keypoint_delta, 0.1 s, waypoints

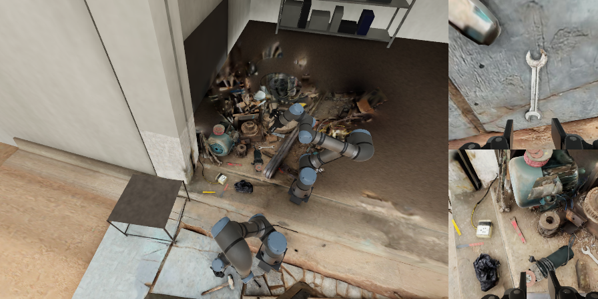R 326 1159 1158, -41 88 25, 55 2 84, 26. L 36 1768 443, 25 91 33, -83 2 56, 43. Camera 1882, 0 76 65, 100 0 0

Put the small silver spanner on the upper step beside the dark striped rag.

R500500500498500496502500504 L505569523496501502504500498
